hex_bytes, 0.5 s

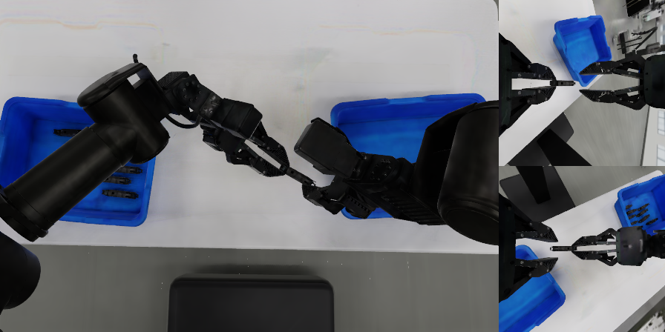R 118 684 76, -29 94 16, 51 1 86, 35. L 58 734 107, 68 62 -39, -50 1 -87, 13. Camera 851, 0 99 14, 100 0 0

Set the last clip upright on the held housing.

7048636CC7FF8047FB9D765E9BC5DB89E78E778FFF
